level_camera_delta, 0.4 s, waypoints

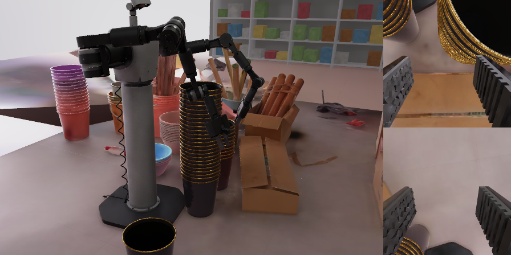R 161 645 1517, 33 91 -25, -60 0 -80, 47. L 291 712 2062, -38 92 12, 11 -8 99, 47. Camera 1252, 0 34 94, 100 0 0

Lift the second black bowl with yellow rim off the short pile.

R500500500500500500501 L482509667498543508501
